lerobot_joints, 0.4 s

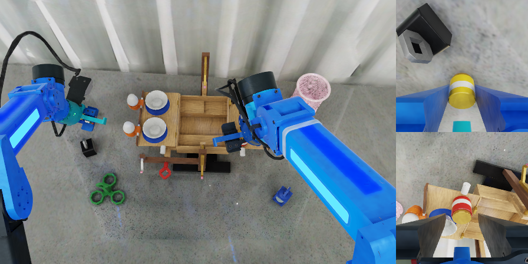R joints 19 117 86 -38 1 3, 443 -108 147, 32 8 -94, -24 97 0, 48. L joints 9 147 109 -34 8 23, 542 305 27, 32 -10 -94, 27 96 -1, 33. Camera 145 4 802, 42 0 -91, 1 -100 1
{"right_j1.pos": 19.0, "right_j2.pos": 117.0, "right_j3.pos": 85.8, "right_j4.pos": -38.1, "right_j5.pos": 0.6, "right_j6.pos": 3.5, "right_grip.pos": 58, "left_j1.pos": 9.4, "left_j2.pos": 147.0, "left_j3.pos": 109.5, "left_j4.pos": -33.8, "left_j5.pos": 8.1, "left_j6.pos": 23.3, "left_grip.pos": 40}

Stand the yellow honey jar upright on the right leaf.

{"right_j1.pos": 18.2, "right_j2.pos": 111.5, "right_j3.pos": 82.4, "right_j4.pos": -36.1, "right_j5.pos": -13.9, "right_j6.pos": 16.1, "right_grip.pos": 59, "left_j1.pos": 12.3, "left_j2.pos": 127.7, "left_j3.pos": 85.2, "left_j4.pos": -20.2, "left_j5.pos": 26.8, "left_j6.pos": 22.7, "left_grip.pos": 0}
